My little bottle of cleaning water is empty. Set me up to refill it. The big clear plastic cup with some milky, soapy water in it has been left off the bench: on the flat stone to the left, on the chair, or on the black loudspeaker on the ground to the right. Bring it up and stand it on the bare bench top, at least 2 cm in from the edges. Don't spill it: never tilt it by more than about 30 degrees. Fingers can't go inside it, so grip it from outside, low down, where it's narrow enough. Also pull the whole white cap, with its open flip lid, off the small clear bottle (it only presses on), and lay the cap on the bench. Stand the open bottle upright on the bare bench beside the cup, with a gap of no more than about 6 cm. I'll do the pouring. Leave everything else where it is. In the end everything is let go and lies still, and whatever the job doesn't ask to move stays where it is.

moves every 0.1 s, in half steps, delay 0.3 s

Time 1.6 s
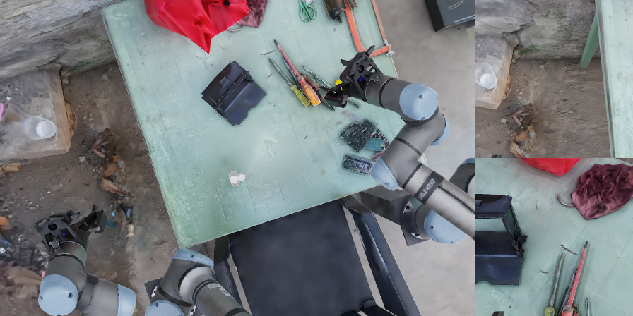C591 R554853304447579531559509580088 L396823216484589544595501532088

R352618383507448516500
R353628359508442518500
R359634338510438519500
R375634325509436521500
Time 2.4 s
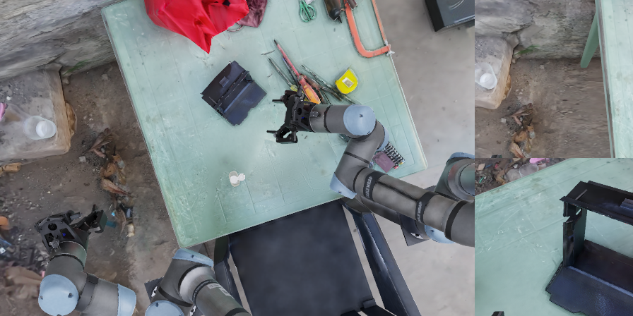C591 R514882276428569506515508599088 L396823216484589544595501532088

R471584347507454516500
R484572365505460515500
R493558386506466513500
R499546409505474510500
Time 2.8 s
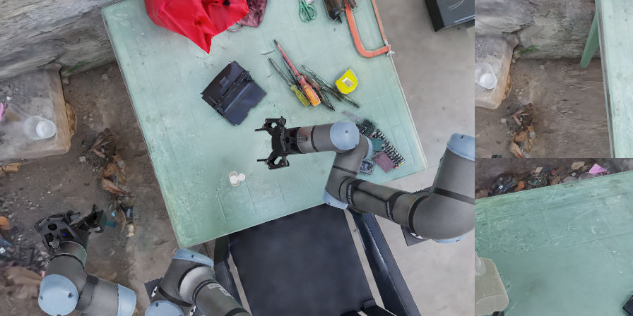C591 R506895255423563490491504599088 L396823216484589544595501532088

R502532434503480508500
R501520458502488505500
R501512475501492503500
R501506487
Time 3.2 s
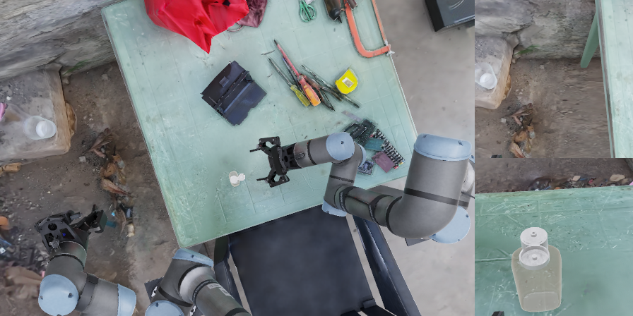C591 R504903240421559480476501597088 L396823216484589544595501532088

R500504494
R501502496
R501502498
hold
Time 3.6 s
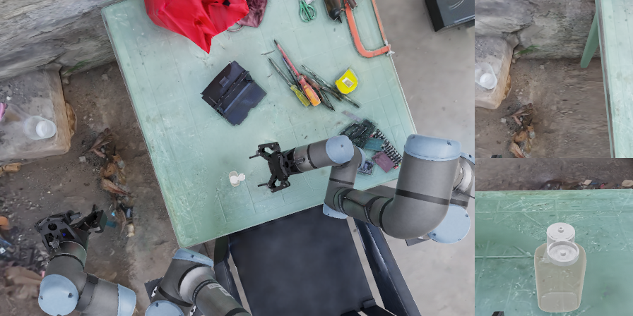C591 R504904237421557477472500596088 L396823216484589544595501532088

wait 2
L504506506500504500500
L518524520500516500500
L540550541499536497500
L570584564500558496500
L605616584500580494500
L644644594501598492500
L681666596505614491500
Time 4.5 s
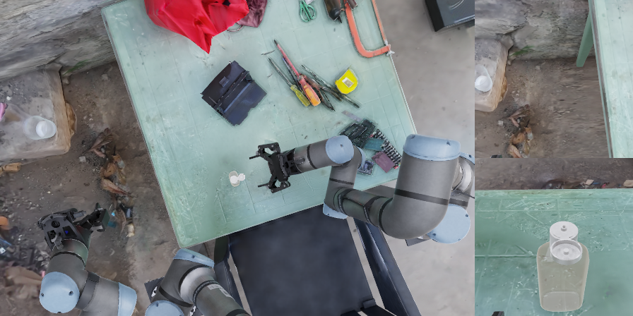C591 R504905236422558477471500596088 L398826218487589545597501526088

L650632571505592493500
L676642562507598492500
L699648545510604491500
L664618531510582491500
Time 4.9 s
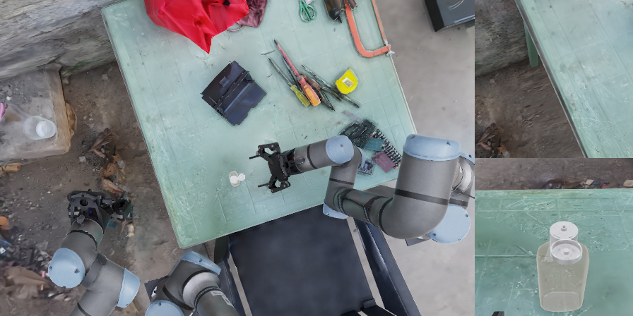C591 R504905236422558477471500596088 L413842229507589546599498488088

L688628517513592490500
L706632499516596487500
L724638480518602486500
L680608478515580489500
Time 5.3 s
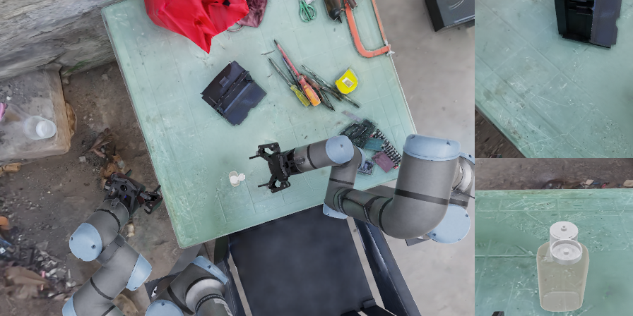C591 R504905236422558477471500596088 L434858235528586542586496450088

L675602465516576487500
L659590456515568489500
L643580453513560488500
L615562457513548490500
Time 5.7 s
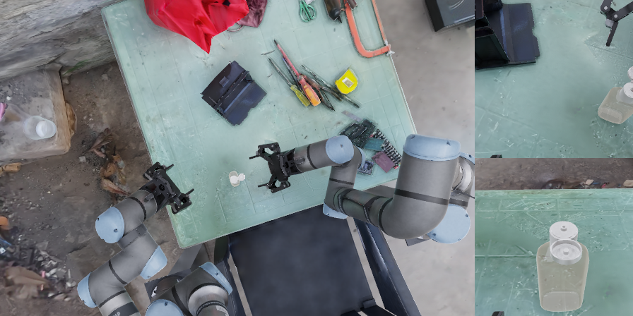C591 R504905236422558477471500596088 L458873234547582532561496421088

L577542468507532492500
L546524481506518496500
L523512490503510497500
L512506496
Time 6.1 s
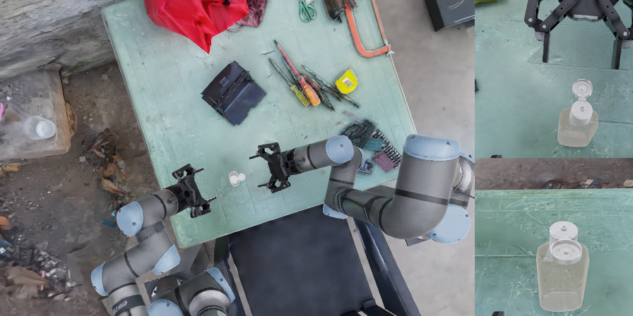C591 R504905236422558477471500596088 L477884229559578523537499407088

L505502498
hold
hold
hold
